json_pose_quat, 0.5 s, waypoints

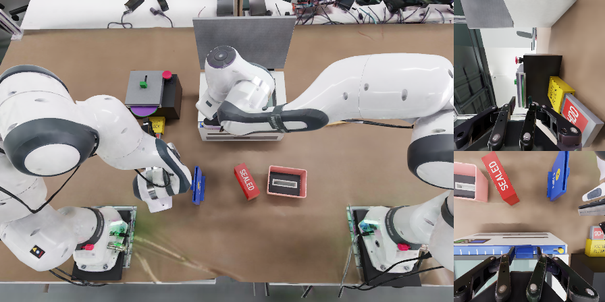R 364 58 157, 0 1 -100, 2 100 1, 52. L 388 368 113, 97 24 0, 0 0 -100, 31. Camera -14 35 938, 32 2 -95, 0 -100 -2
{"right": {"position": [0.364, 0.058, 0.157], "rotation": [0.002, -0.010, -1.000, -0.003], "gripper": 0.052}, "left": {"position": [0.388, 0.368, 0.113], "rotation": [0.557, -0.557, 0.438, -0.434], "gripper": 0.031}}

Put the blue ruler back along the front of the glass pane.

{"right": {"position": [0.363, 0.063, 0.166], "rotation": [-0.006, -0.002, -1.000, 0.001]}, "left": {"gripper": 0.030}}
